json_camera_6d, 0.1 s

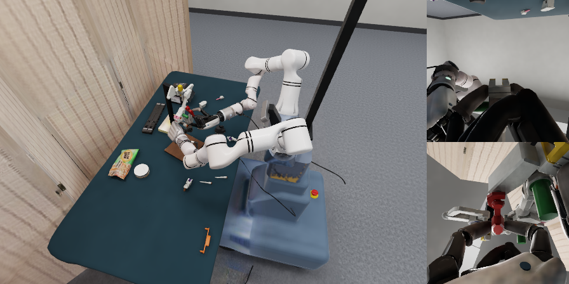R -108 -143 1127, -78 -56 -27, -53 83 -17, 15, tips 14 96 114, 4 115 148, -8 77 94, -25 82 78, -43 76 77. L -129 -83 1208, 60 -52 61, -79 -48 38, 24, tips 18 96 115, 44 118 141, 34 76 79, 51 74 70, 61 81 51. Camera 1053, 0 -64 -76
{"right": {"position": [-0.108, -0.143, 1.127], "rotation": [-0.318, -0.012, 0.948, -0.533, 0.829, -0.169], "gripper": 0.015, "thumb": [0.014, 0.096, 0.114], "index": [0.004, 0.115, 0.148], "middle": [-0.008, 0.077, 0.094], "ring": [-0.025, 0.082, 0.078], "little": [-0.043, 0.076, 0.077]}, "left": {"position": [-0.129, -0.083, 1.208], "rotation": [-0.093, 0.710, 0.698, -0.793, -0.477, 0.380], "gripper": 0.024, "thumb": [0.018, 0.096, 0.115], "index": [0.044, 0.118, 0.141], "middle": [0.034, 0.076, 0.079], "ring": [0.051, 0.074, 0.070], "little": [0.061, 0.081, 0.051]}}

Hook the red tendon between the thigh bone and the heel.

{"right": {"position": [-0.108, -0.143, 1.127], "rotation": [-0.318, -0.012, 0.948, -0.533, 0.829, -0.168], "gripper": 0.028, "thumb": [0.014, 0.096, 0.116], "index": [0.004, 0.117, 0.149], "middle": [-0.008, 0.077, 0.094], "ring": [-0.025, 0.082, 0.078], "little": [-0.043, 0.076, 0.077]}, "left": {"position": [-0.128, -0.083, 1.208], "rotation": [-0.093, 0.710, 0.698, -0.793, -0.477, 0.380], "gripper": 0.037, "thumb": [0.019, 0.094, 0.118], "index": [0.044, 0.120, 0.142], "middle": [0.034, 0.076, 0.079], "ring": [0.051, 0.074, 0.070], "little": [0.061, 0.081, 0.051]}}
